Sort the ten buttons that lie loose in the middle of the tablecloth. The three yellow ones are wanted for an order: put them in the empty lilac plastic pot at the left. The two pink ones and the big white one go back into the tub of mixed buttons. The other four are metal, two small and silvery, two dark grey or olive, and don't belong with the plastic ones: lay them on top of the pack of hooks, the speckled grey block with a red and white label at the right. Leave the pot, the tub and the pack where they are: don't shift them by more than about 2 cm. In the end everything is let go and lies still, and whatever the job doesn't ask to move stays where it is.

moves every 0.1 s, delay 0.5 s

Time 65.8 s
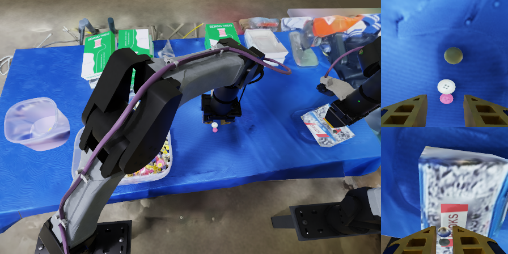C565 R604628316499600498590502544010 L521637320500600501600500499029

R500499501500501500506 L501503499
L501505500
L502507501
R500499502 L503507501
R500499502 L503507501
R500499502 L503507501
L503508501
L502509501
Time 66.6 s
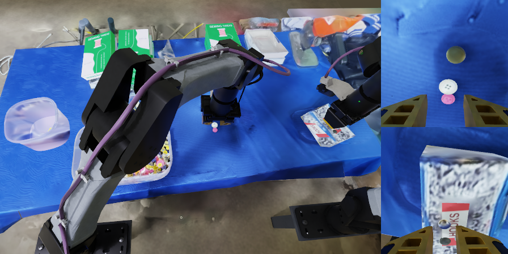C565 R604628316499600497590502544016 L520638320499600500600501499029

L502509501
L502509501
L502509501
L502509501
L502510500
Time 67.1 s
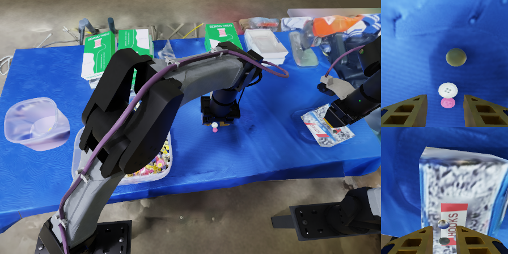C565 R604627316499600498590502544016 L520639320499600501600501499029

L502510500
L502509500
L502508500
L502508500
L502507500
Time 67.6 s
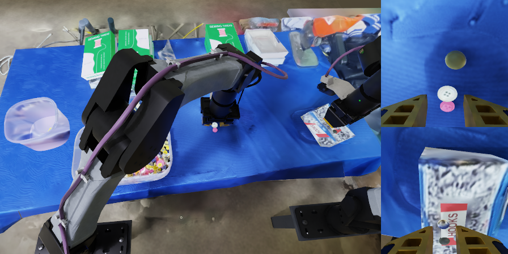C565 R604627316499600498590502543016 L520640320500600501600500499029

L502507500
L501506500
L501503500
L502503500
L502503500
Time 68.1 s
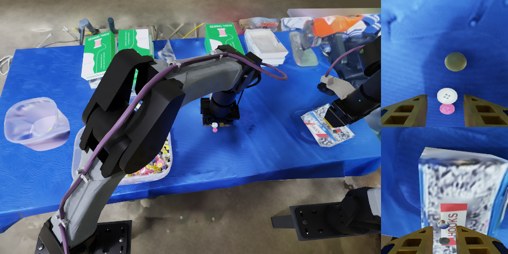C565 R604627316499600498590502543016 L520641320500600501600500499029

L501503500
L502503500
L502503500
L502503500
L502503500
L502503500
L502503500
L501501500499500500481
L500500500499500500481
L499500500499500500490
L498499500499500500493
L498499500499500500493
L498499500499500500493
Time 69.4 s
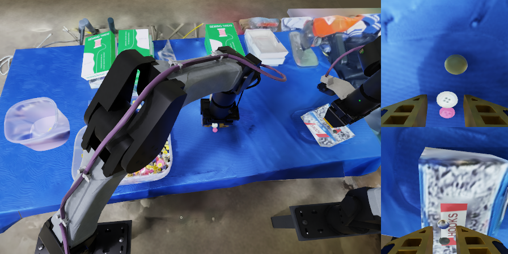C565 R604627316499600498590502543016 L521642320500600501600500499020

hold
L498499500
L498499500
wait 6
R499494500500500500511 L500492499
R498487501500500500511 L500484499
R485483503500498500506 L498470498500502500490
R472483503500497500500 L497457497500504500490
R459488502499495500500 L487454490500506500490
R456492501499495500500 L477451484501508499490
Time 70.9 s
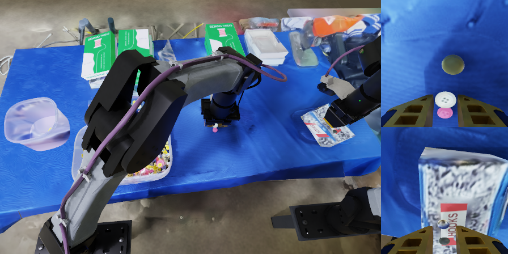C565 R604627316499600498590502543018 L521642320500600501600500499018

R460495502499496500500 L471451480501508499490
R461498503499496500500 L466452478502509498490
R460501504499496500500 L464458479503509497490
R461502504499495500500 L463466478503510497490
R460502505499495500500 L465471479503511496490
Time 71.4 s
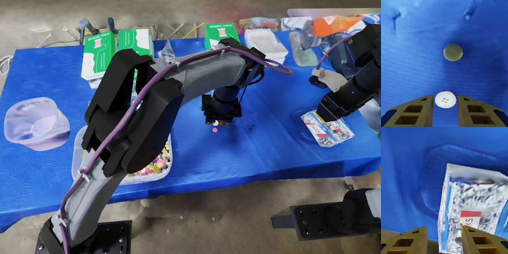C565 R593622319499600499586502551026 L519636318498600498600502494018

R460502506499494500500 L467473481505511495490
R461503506500494500500 L470475483505511495490
R460503505500493500500 L470477484506511494490
R459503505500493500500 L470479484506511494490
R460503506500493500500 L469482483506511494490
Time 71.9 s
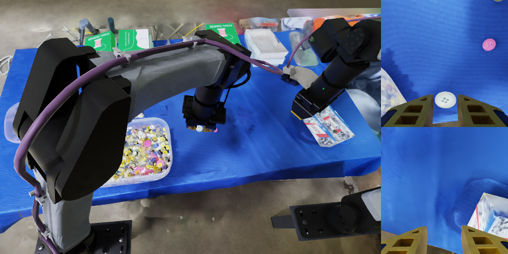C565 R576621321499600498580502560026 L504626308495600496599504484018

R460504506499492500500 L469486484507510494490
R460504505499492499500 L469492484507510494490
R461504504499492499500 L471496484506509495490
R461506503499493499500 L479504490506507495490
R461508503499493499500 L488510496507506495490
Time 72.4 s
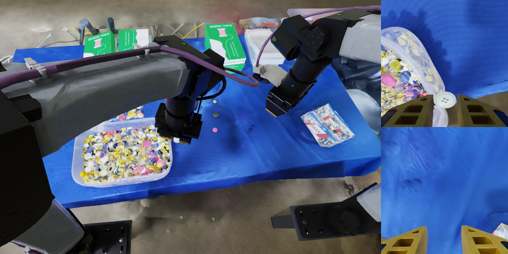C565 R558622324499600499572502570026 L489622298495600495596503472018

R463509504499494499500 L493514500507505494490
R463513504499494499500 L498512505508503494490
R464517503499494499500 L502507509509502494490
R466519503499495498500 L505503511509502494490
R473524501499497498500 L505499510508501494490
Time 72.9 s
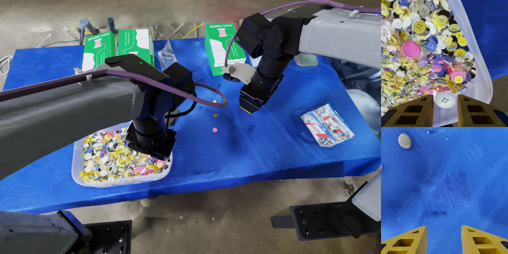C565 R541623327499600499562502578026 L477625289495600494593502464018

R481525501 L504497508507501495490
R488525501499500499500 L503495507506500495490
R489519504 L502494506506500496490
R490517506 L502494506506500496490
R491515505503500502500 L501494505505500497490
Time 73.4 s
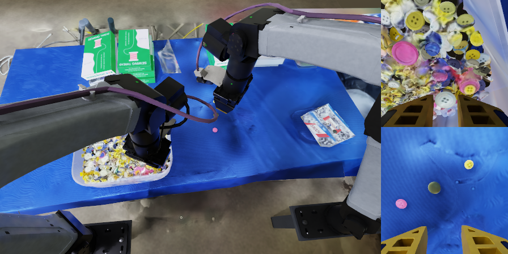C565 R526629329500600498555502584026 L476631289496600495592502462018

R492515504503500502500 L502494505505500497490
R494515502 L502495504504501497490
R497516500 L501498502
R499518498
R500518497
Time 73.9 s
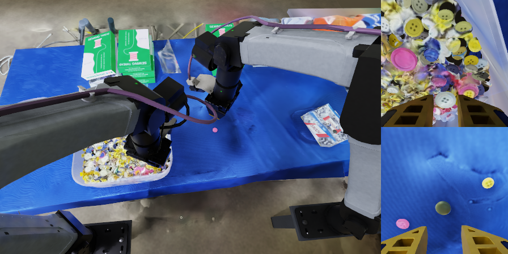C565 R524635329502600496554503584026 L476631289498600497593501462018

R501518497
R500517497
R500517497
R500516497
R500516497
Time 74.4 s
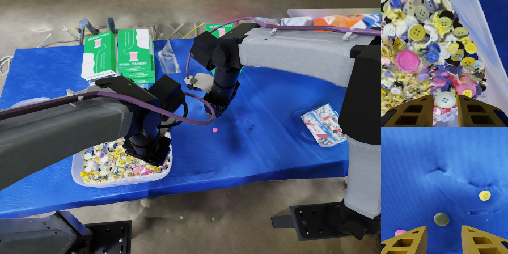C565 R522636330499600498554502584026 L477630290501600501592500461018

R500516497
R501517497
R501516497
R501515497
R501513497
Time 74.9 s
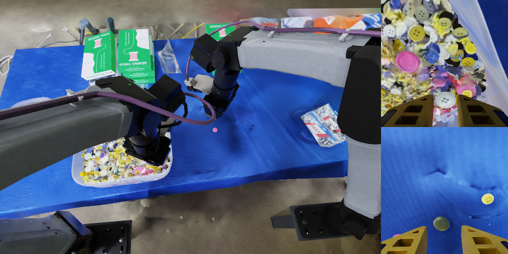C565 R522638330499600498554502584026 L477630290501600501592500461018

R501513497
R501513497
R501510497
R500506498
R499503499
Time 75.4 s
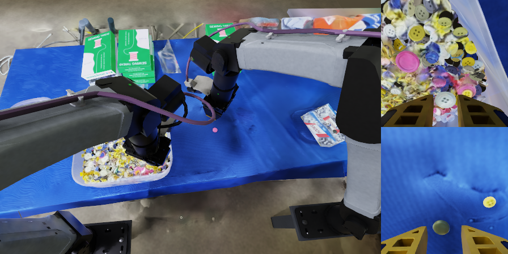C565 R522639330499600498554502584026 L477630290501600501592500461018

R500503499
R500503499
R500503499
R500503499
R500503498
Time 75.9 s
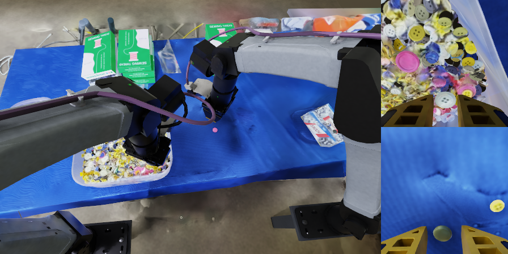C565 R523641329500600498555502584026 L477630290501600501592500461018

R500503499
R500503499
R500503499
R500503499
R500502499499499500482 L500500500500499500514
R500501500500499500482 L500500500500499501511
R500501499499499500492 L500500500500500500507
R500501499499499500494
R500501499499499500494
R500501500500499500494
R500493500 L500500500500500500494
R500486500 L500500500500500500494
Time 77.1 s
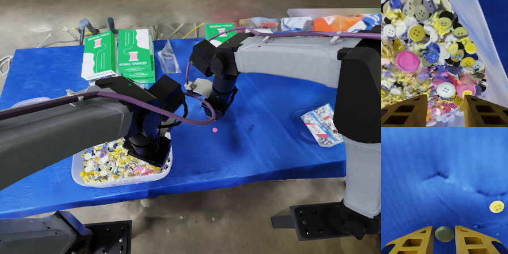C565 R522641330500600498555502584015 L477630290501600501592500461028

R502472500500500500490
R503458500
R516452499500501500490 L500494500
R529451497500502501490 L500488501
R535453495501502501490 L500485501
R543456496501503501490 L505477506
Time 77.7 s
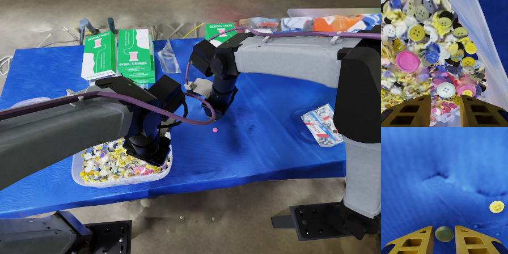C565 R523641329501600497555502584015 L477630290501600501592500461022

R547462496502503501490 L510472511501501500500
R545469495 L511471513
R545473494502501501490 L516479517499503501500
R544473497503501502490 L519488520498505502500
R543474497503501502490 L522494523497506502500
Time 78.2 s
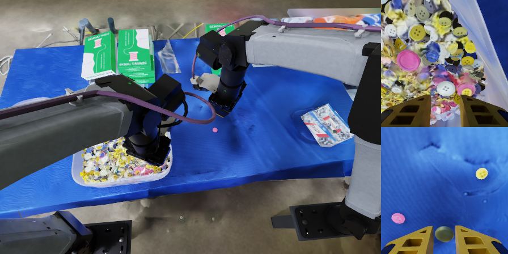C565 R529632329501600496557502582015 L477628291501600501592500461022

R542475500505501503490 L525497525498507502500
R541477500505500503490 L528499527499508501500
R540479499505500503490 L528501526500508501500
R540479501505500503490 L530504525500509501500
R541479501506500503490 L531505526500510500500
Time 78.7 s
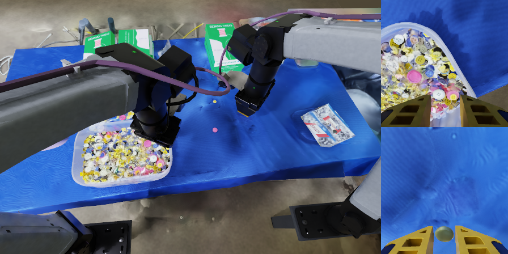C565 R547628326503600493562504578015 L485619301504600506592498460022

R540480500506500503490 L531505527501510500500
R540480499506500502490 L531507527501510500500
R541481499506500502490 L532507528501510501500
R540481499505499502490 L532508527501509501500
R541482499505499501490 L531511526501509501500
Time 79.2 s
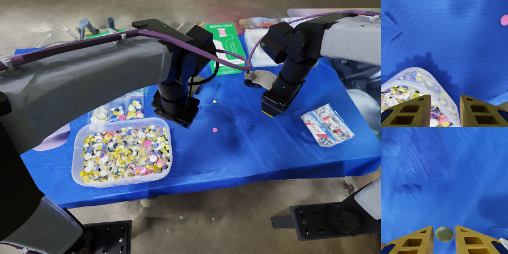C565 R564627324502600492566505575015 L496619314507599508589498454022

R541483498505498501490 L530514525500509501500
R540484496505498501490 L529515524500509502500
R541484496505498501490 L529521523500509502500
R542485496505498501490 L528526521499508502500
R541486497505497500490 L527528519499508502500
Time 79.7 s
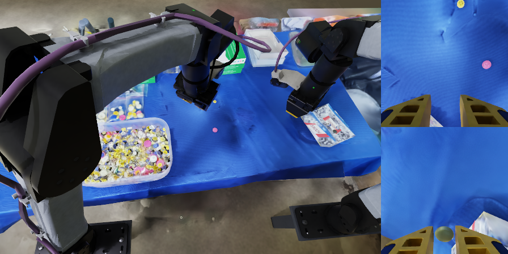C565 R578625324500600493570505571015 L507620326510599512585498447022

R536491496505497500490 L521532513499507503500
R529493497506496500490 L515533506498506503500
R524495498506495500490 L512532502498505503500
R518492501506496499490 L512525503500504501500
R511494502506496499490 L511523502500503501500
